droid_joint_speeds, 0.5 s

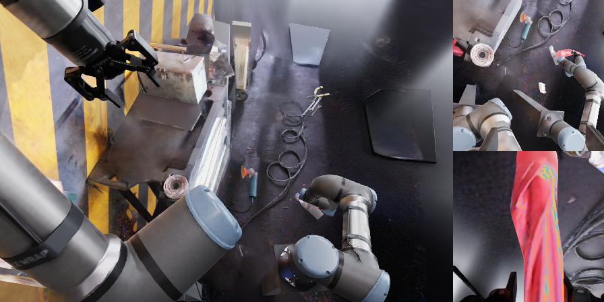R joints -120 -205 -48 21 92 -192, 580 -725 343, 55 -27 -79, 33 94 -8, 45. L joints -51 -72 -48 -157 71 28, 241 163 1530, 11 -33 -94, 19 -92 34, 87. Camera -126 5 1850, 57 -2 -82, -6 -100 -2

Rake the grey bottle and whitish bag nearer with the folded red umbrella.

[0.03, 0.04, -0.16, 0.10, 0.00, 0.04, 0.93, 0.00, 0.00, 0.00, 0.00, 0.00, 0.00, 0.01]
